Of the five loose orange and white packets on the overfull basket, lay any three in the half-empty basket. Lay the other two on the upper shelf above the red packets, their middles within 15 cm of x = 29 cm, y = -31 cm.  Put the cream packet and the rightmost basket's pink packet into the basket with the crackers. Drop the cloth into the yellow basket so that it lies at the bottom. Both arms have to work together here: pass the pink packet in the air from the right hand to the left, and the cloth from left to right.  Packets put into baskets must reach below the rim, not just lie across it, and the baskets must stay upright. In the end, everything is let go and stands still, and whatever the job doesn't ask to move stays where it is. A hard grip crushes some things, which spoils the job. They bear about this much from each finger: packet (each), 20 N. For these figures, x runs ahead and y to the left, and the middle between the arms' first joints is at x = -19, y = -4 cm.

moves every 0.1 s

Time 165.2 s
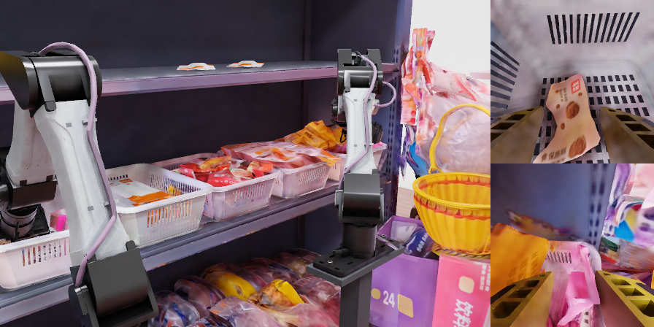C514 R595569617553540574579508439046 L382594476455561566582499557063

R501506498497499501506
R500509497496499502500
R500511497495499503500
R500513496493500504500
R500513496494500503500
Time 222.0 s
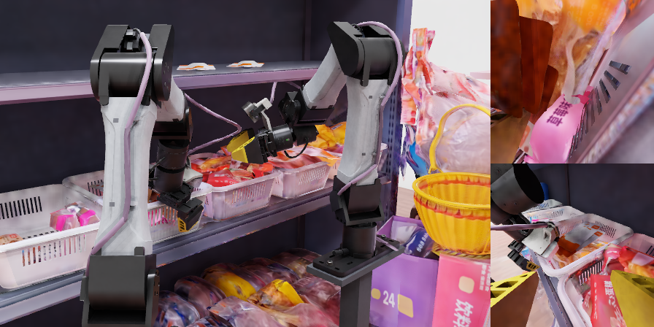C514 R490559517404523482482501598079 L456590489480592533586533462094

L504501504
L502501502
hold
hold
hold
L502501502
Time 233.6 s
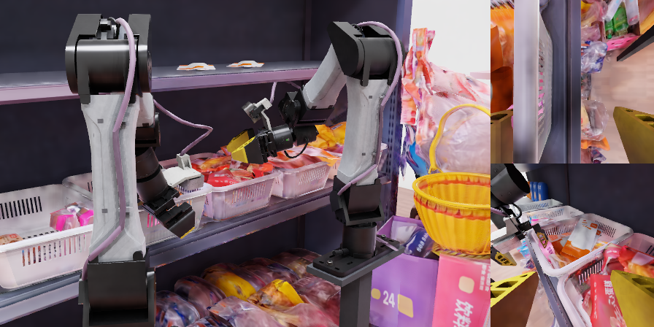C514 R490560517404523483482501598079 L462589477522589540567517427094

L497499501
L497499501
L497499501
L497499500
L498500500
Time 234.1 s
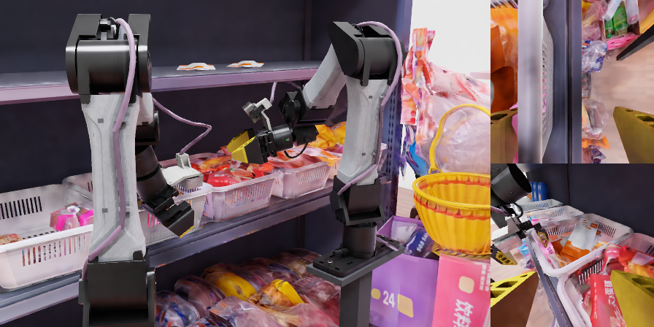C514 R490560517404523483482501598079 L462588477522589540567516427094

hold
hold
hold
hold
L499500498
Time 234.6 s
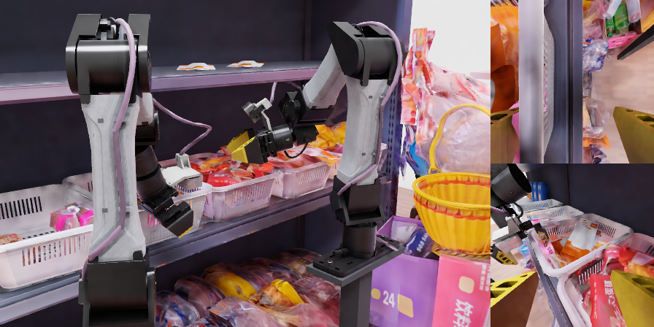C514 R490560517404523483482501598079 L461588477521589540567517427094

L497501497
L496501496
L495502495
L496501495
L498501495
L500501495
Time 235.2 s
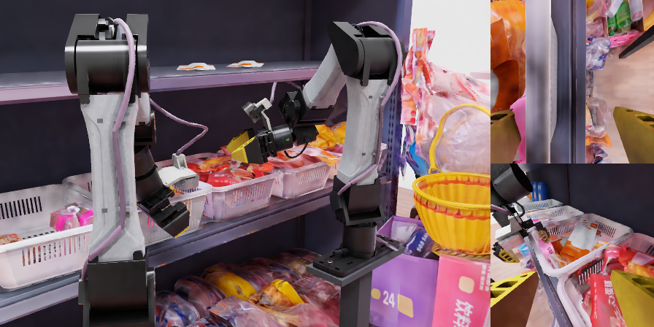C514 R490560517404523483482501598079 L459588477520589540567518428094

L502503495
L502505495
L502505495
L503504495
L502503496
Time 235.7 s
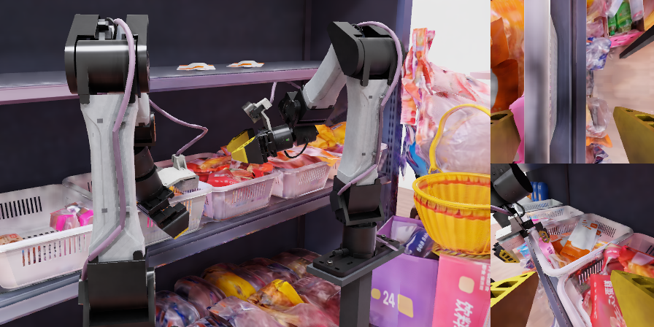C514 R490560517404523483482501598079 L459589477520589540567518428094

L502503495
L502503495
L500500500500500500500
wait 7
L499500498
L498500496
L497499494
L496499492
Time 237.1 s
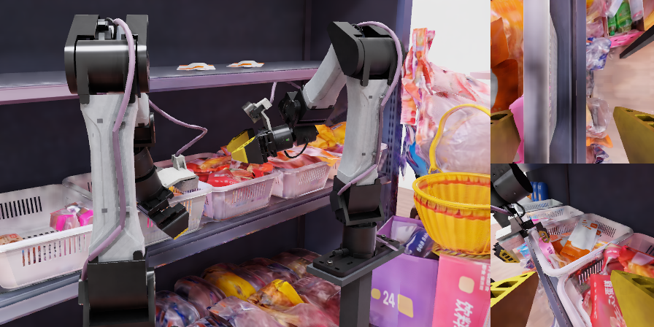C514 R490560517404523483482501598079 L459589477520589541566518427094

L496499492
L497500493
L500501494
L500500495
L501500495
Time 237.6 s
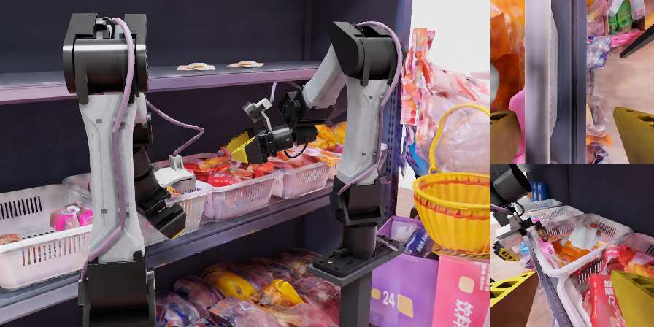C514 R490560517404523483482501598079 L457589476519589541567519428094

L501501497
L501501498
hold
L500500500
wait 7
L498500500
L496499498
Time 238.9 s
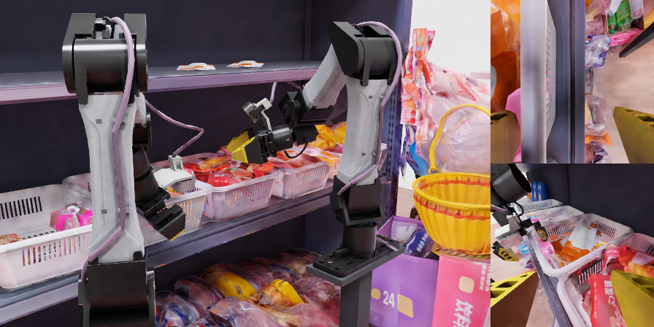C514 R490560517404523483482501598079 L457589475520589540567518428094

L494500497
L493500495
L494500496
L495501497
L497503498
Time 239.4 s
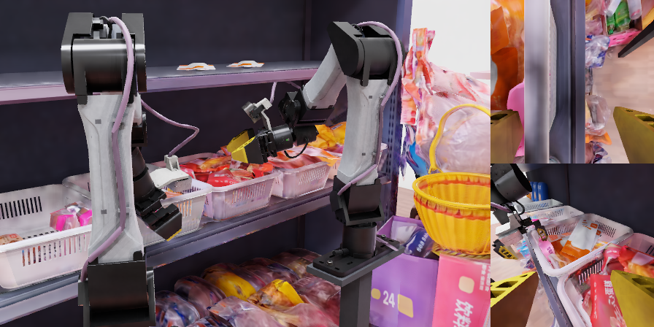C514 R490560517404523483482501598079 L456589474521589540567517427094

L497502498
L498502499
L498502499
L498502499
L498502499
L500500500500500500500
hold
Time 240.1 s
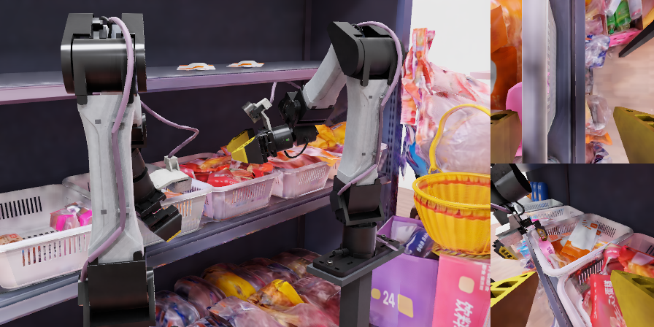C514 R490560517404523483482501598079 L456589474521589541566518427094

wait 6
L499497501500499500500
L498494503499498501500
L496493506499493503500
L493493509499489505500
L492496512500484507500
L491498514500481509500
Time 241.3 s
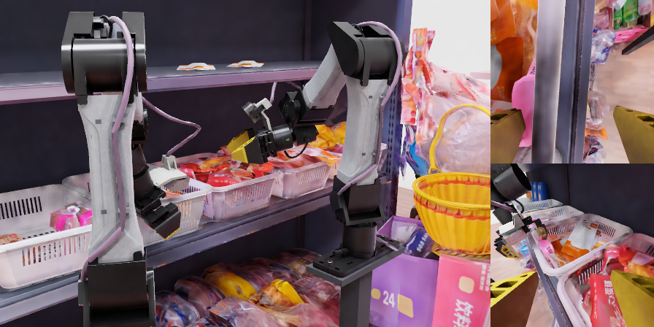C514 R490560517404523483482501598079 L454588474513591539572518433094

L492499515500479510500
L492500517500478510500
L492501518500478510500
L493501517501478510500
L494501517501479510500
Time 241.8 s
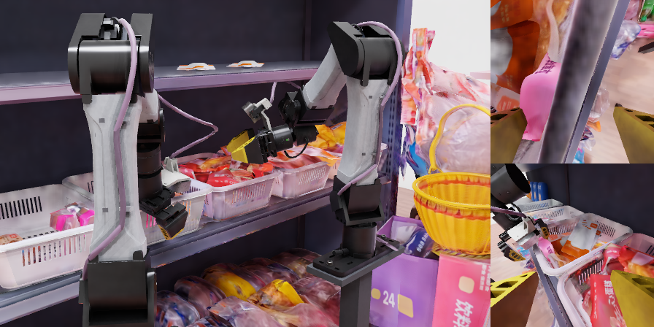C514 R490560517404523483482501598079 L452589476493593535583524450094

L494501517501480510500
L497500518502485508500
L499500517502489506500
L500499515503494504500
L501499513504496503500
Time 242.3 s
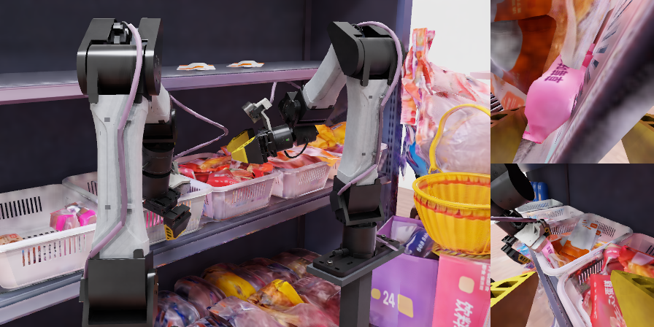C514 R490560517404523483482501598079 L451591478481593530587530462094

L502497512504498502500
L504497512504499501500
L504497512504500501500
L504497513504500501500
L503497512504500501500
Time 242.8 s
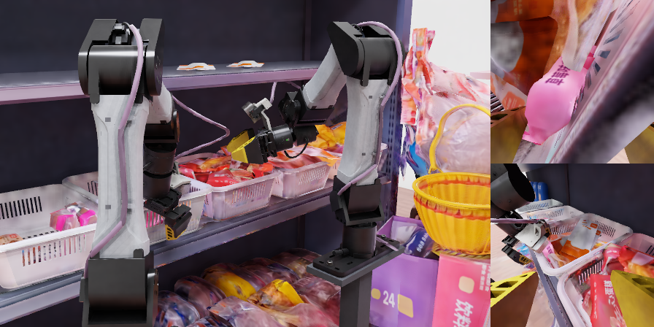C514 R490560517404523483482501598079 L451591479480593530588531463094

L502497510504500500500
L501497507503500500500
L500497505
L500498504
L500499502
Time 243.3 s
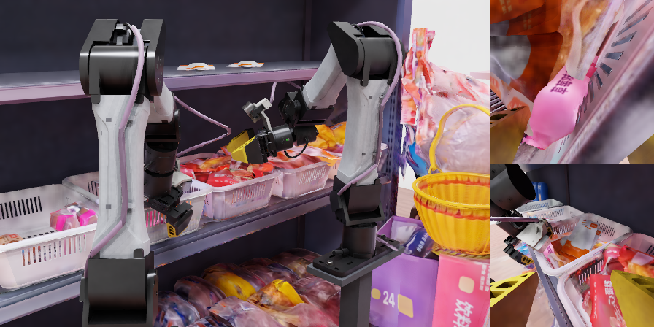C514 R490560517404523483482501598079 L451590481479592533588533464094

hold
hold
L501502499499501499500
L502503497497501498500
L502504497496501498500
L502504497495502497500
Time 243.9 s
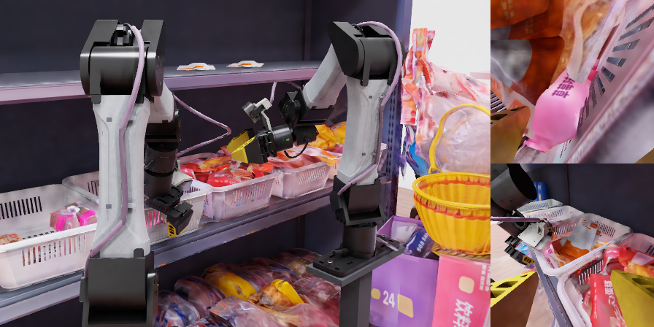C514 R490560517404523483482501598079 L452590482479592533588533464094

L502505495494502497500
L502506493493502496500
L501507492493502496500
L501507492493502496500
L501506493494502497500
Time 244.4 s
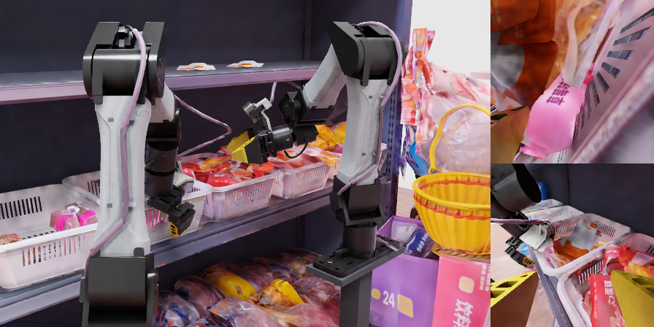C514 R490560517404523483482501598079 L453591483482594530588529462094

L500505494494501497500
L500504493495501497500
L500504493496501497500
L500504493496501498500
L500504493496501498500
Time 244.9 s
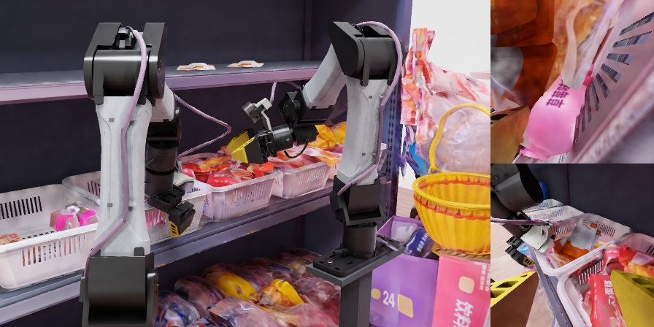C514 R490560517404523483482501598079 L453591483483594529588528461094

L500504493496501498500
L500504493497501498500
L500504494497500499500
L500504494
L500504494
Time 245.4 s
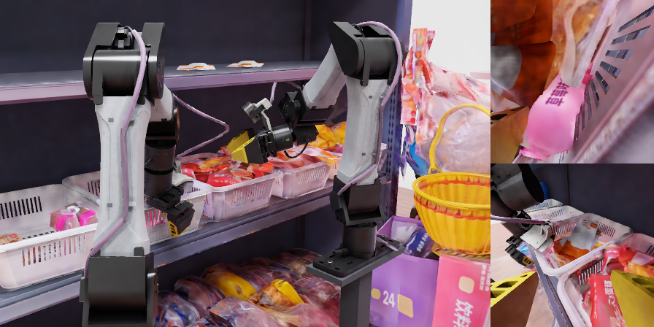C514 R490560517404523483482501598079 L453591483485595528588526460094

L500504495
L500503496
L500503497
L500503497
L500503497
L500503497
L500503497
L500503497
L500500500500500500500
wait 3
L501499502502497498500
L502499503503494497500
L502498504505492495500
L503497506506491495500
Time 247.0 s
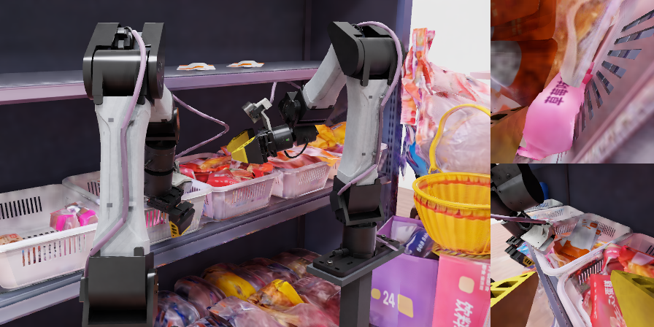C514 R490560517404523483482501598079 L453592483485595528590525465094

L503497505506492495500
L503495505505493495500
L503495504504496496500
L503495504504497497500
L502495503504498497500
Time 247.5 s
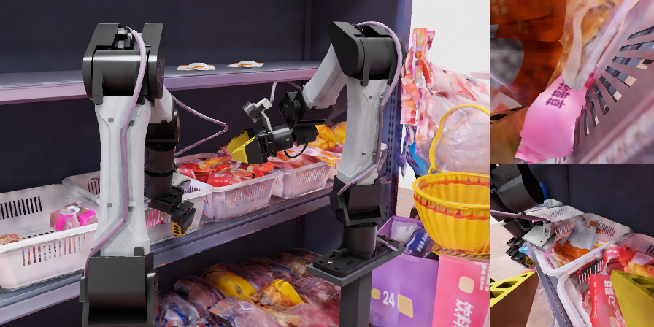C514 R490560517404523483482501598079 L453592483485595529593523471094

L502495503503499497500
L502495502503500498500
L502495502
L502495502
L502496502
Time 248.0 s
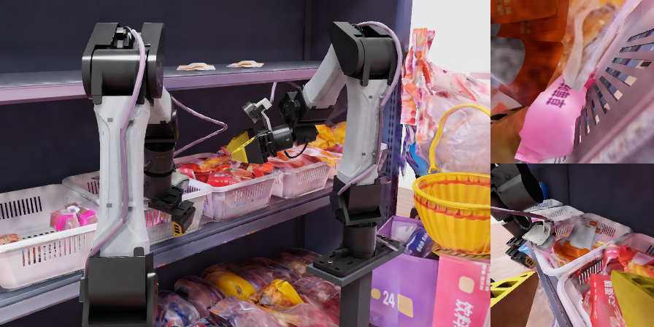C514 R490560517404523483482501598079 L453592483487594530593522472094

L502496502
L501496502
L500496502
L499496502
L499497502
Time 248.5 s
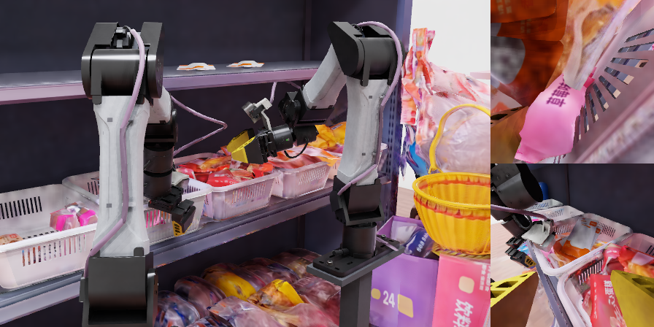C514 R490560517404523483482501598079 L453592483487594530594521472094

L499497502
L499498502
L499498502
L499498502
L499498502
L499498502
L499498502
L499499502
L499499502
L499499502
L498499502
L499498502
L500499503
L503499505500499500500
L504499507
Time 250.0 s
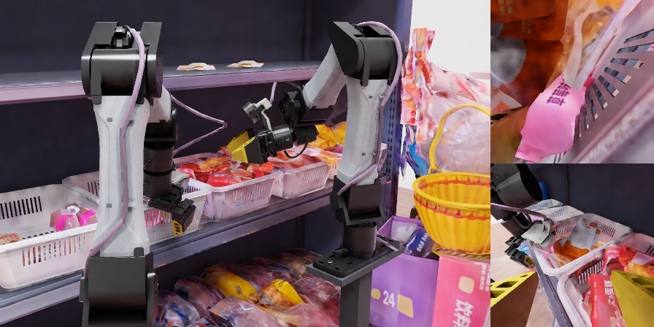C514 R490560517404523483482501598079 L453591483487594531594521472094

L506499509
L508502509
L510505509
L509508508
L509508508
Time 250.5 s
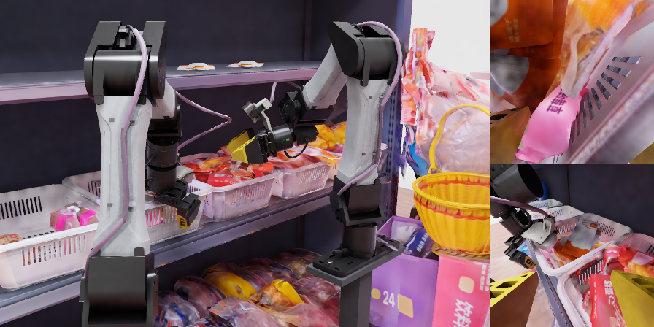C514 R490560517404523483482501598079 L456589486488594532594521472094

L506508506
L506507506
L506507507
L505507507
L503507505
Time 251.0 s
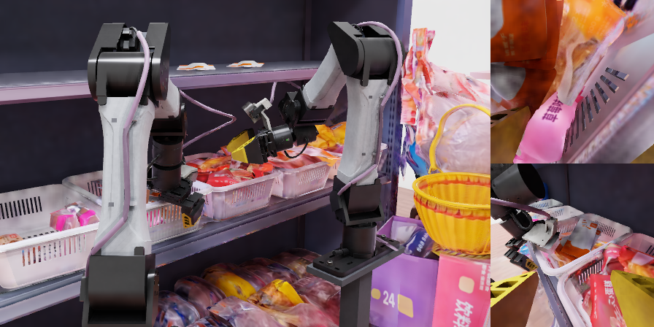C514 R490560517404523483482501598079 L458589488488594532594521472094

L502507503
L501507502
L501507503
L501507503
L501506502
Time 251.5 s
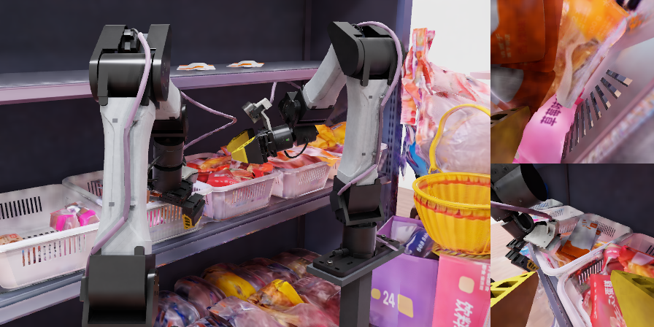C514 R490560517404523483482501598079 L458590488487594531594522473094

L501504501
L501503501
L501503500
L501502500
L501502500
L501502500
L501502500
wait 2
L500500499500507500500
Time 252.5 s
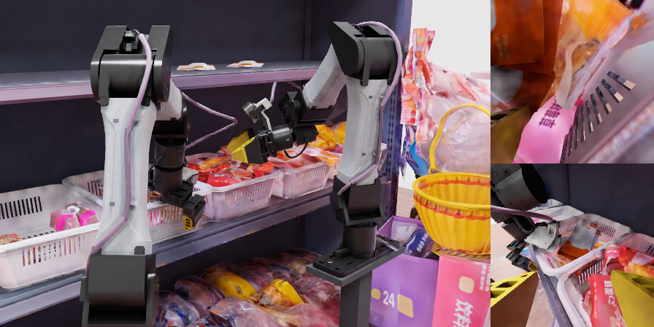C514 R490560517404523483482501598079 L458591488487594530594522473094

L501499498501513501500
L499498495501518501500
L498496492501522501500
L499494491502521500500
L499494490502519499500
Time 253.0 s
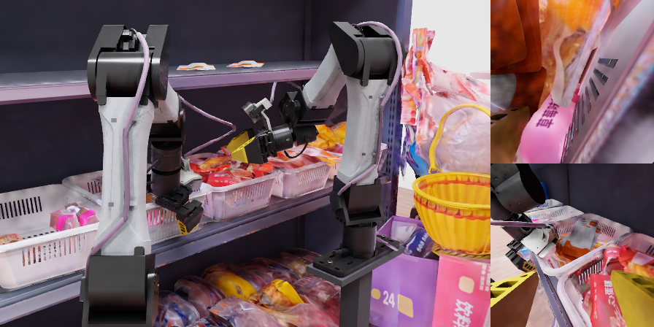C514 R490560517404523483482501598079 L457592487489594532586525456094

L498495491502516499500
L497495490501513498500
L496495489500510498500
L496496488500507498500
L497496489500504499500
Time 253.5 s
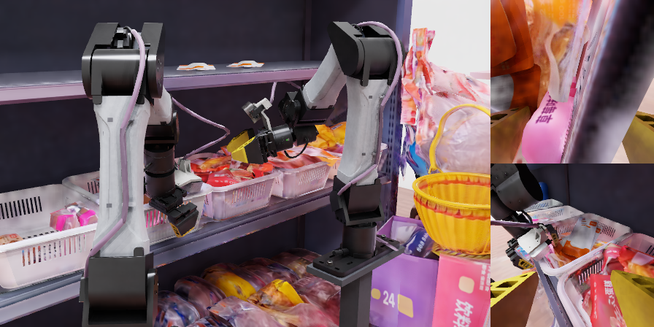C514 R490560517404523483482501598079 L457592485494594535580525445094

L497496490
L497496490
L497496490
L497496490
L497496490
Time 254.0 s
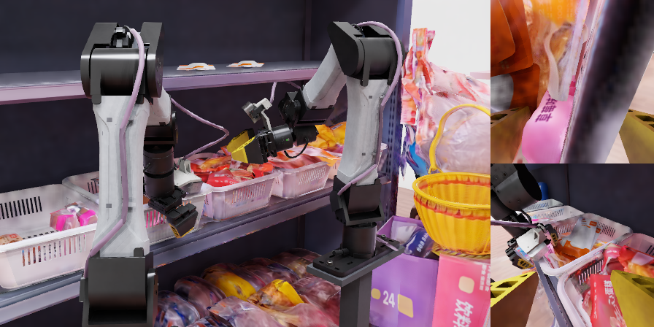C514 R490560517404523483482501598079 L456592485495593536579526444094

L498496491
L498497493
L499499495
L500500497
hold
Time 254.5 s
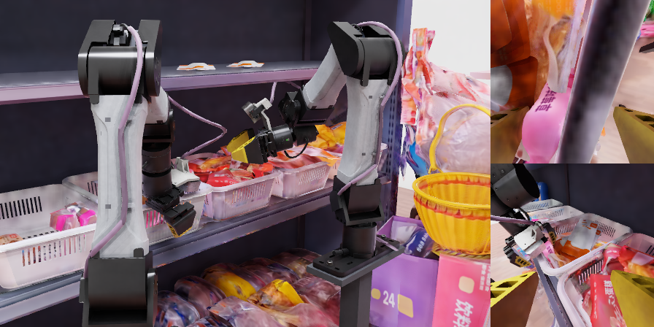C514 R490560517404523483482501598079 L456591483496594535579525444094

hold
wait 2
L501500500
L502500499
L502500498
L502500498
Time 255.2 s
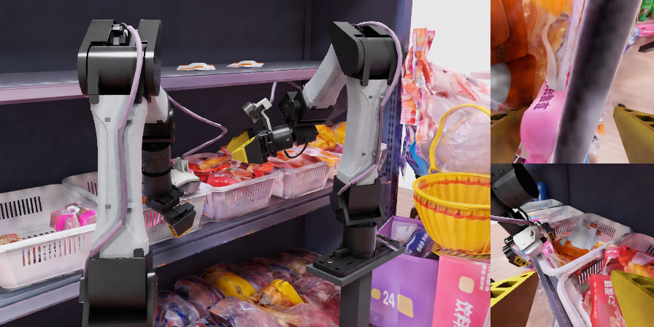C514 R490560517404523483482501598079 L456591482496594534579524444094

L502500499
L503500499
L503500499
L502500499
L503500499
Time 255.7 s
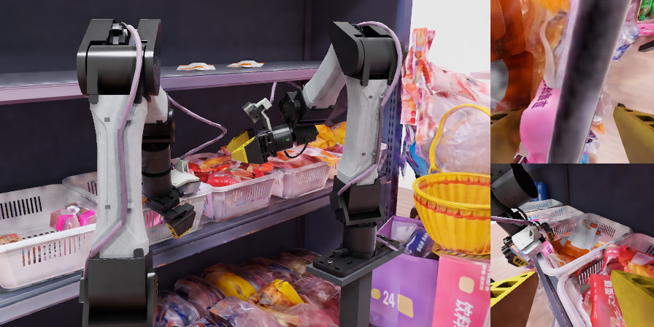C514 R490560517404523483482501598079 L456591482496594534579524444094

L503500499
L504500499
L504499498
L505500498
L505500498
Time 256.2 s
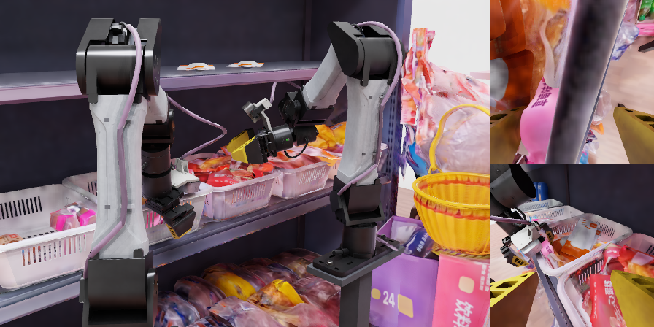C514 R490560517404523483482501598079 L456591481496594535579524444094

L506500498
L506500498
L507500498
L507500498
L507500497
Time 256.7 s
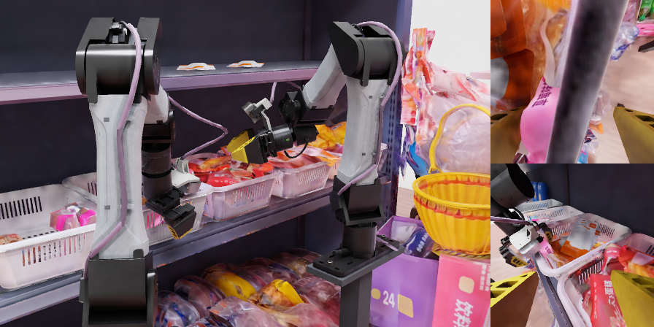C514 R490560517404523483482501598079 L456591480495594535580524445094

L508500497
L507500498
L507500499
L506500500
L506500500
L506500500
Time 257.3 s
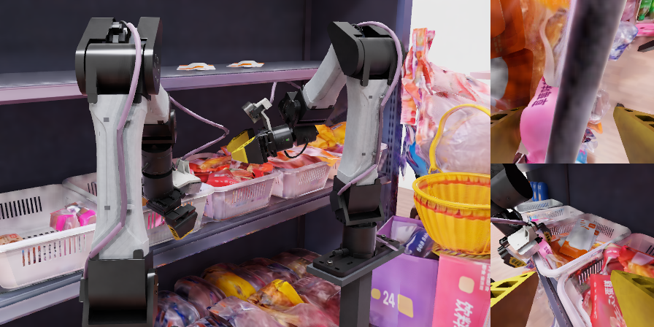C514 R490560517404523483482501598079 L457591480495594534580524445094

L506500500
L500500500
L500500500
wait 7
L500498500
L500497500
L500496500
L500496500
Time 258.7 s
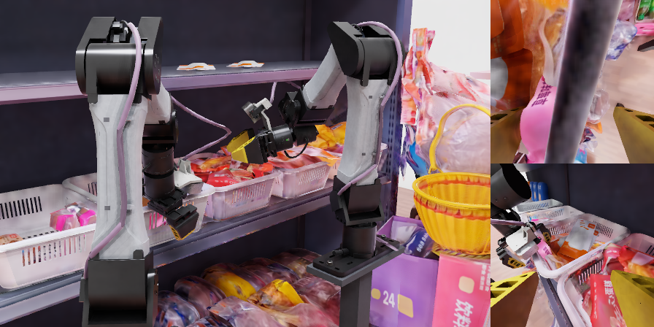C514 R490560517404523483482501598079 L458591479495594534580524445094

L500495500
L500494501
L500494501
L500495501
L500495501
L500495502
L500496502
L500496502
L500496502
L500496502
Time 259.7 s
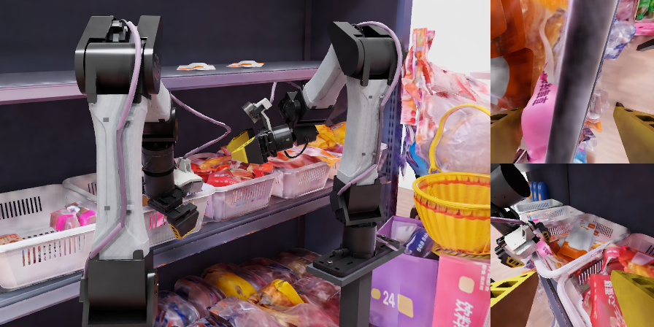C514 R490560517404523483482501598079 L458590479495594534580524444094

L500497502
L500497503
L500498503
L500498503
L500499503
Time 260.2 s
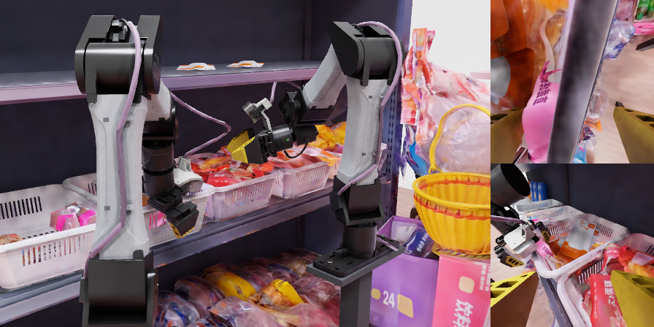C514 R490560517404523483482501598079 L458589479495594533580524444094

L500499503
L500499503
L500499503
L500499503
L500499502
L500499502
L500499502
L500499502
L500499502
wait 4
L499498499
L500497498499499501500
L500495499
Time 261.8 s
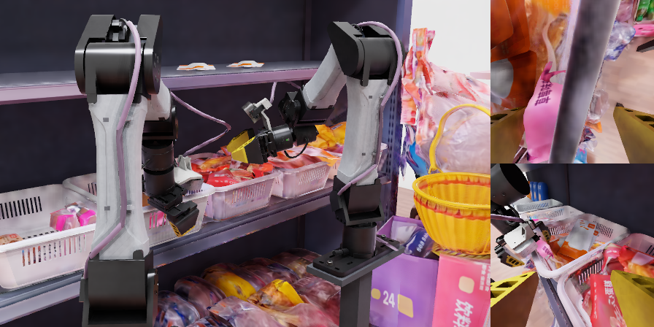C514 R490560517404523483482501598079 L458589479495594535580524445094

L500494499500499501500
L500496497
L500498496
L500501495
L500502495
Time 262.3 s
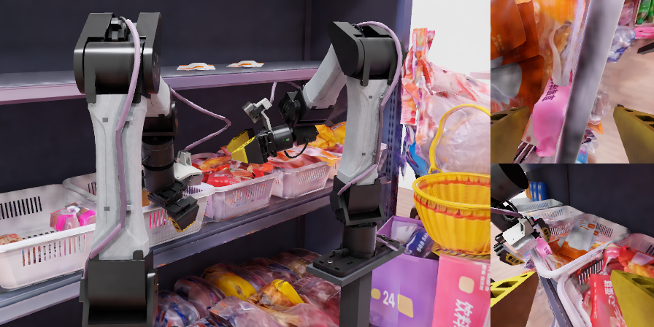C514 R490560517404523483482501598079 L458587480495593536580525445094

L500503495
L500502495
L500502496
L500502496
L499501498
L498501499
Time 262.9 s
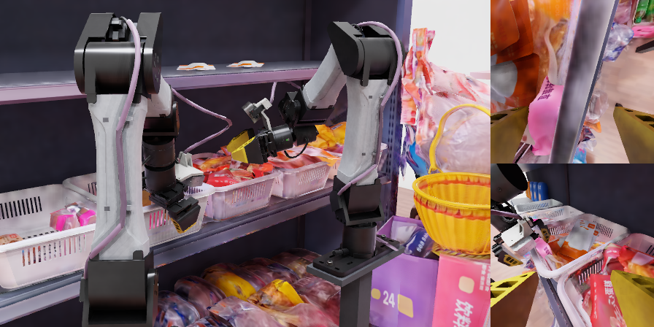C514 R490560517404523483482501598079 L458587479496594535580524445094

L498501499
hold
hold
hold
L498502503501498500500
L496503506501495501500
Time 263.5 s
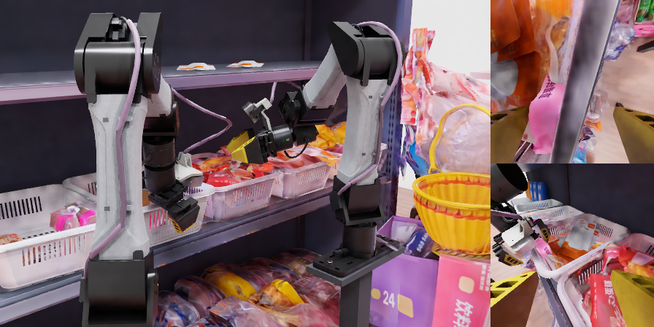C514 R490560517404523483482501598079 L458587479494594534580525446094

L496505508502494502500
L496507510502494502500
L498508510502496501500
L499511509
L500513507
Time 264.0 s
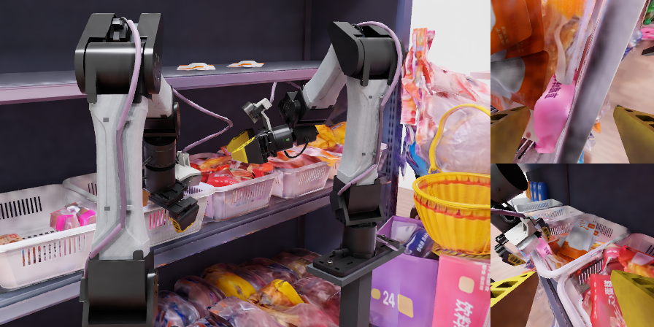C514 R490560517404523483482501598079 L457587480491593536583527451094

L500514506
L500516504
L500517502
L501517500
L500516500
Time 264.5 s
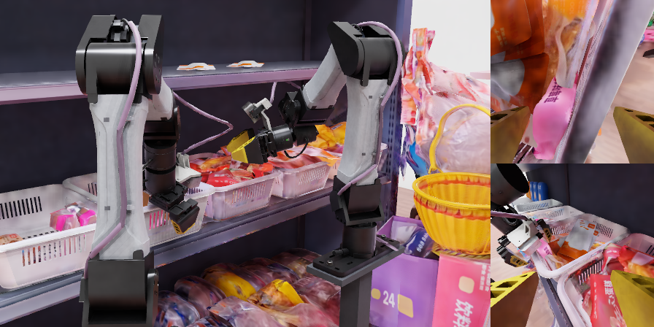C514 R490560517404523483482501598079 L457588481491592537583528451094

L501514501
L500513501
L500514501
L500514500
L500512500
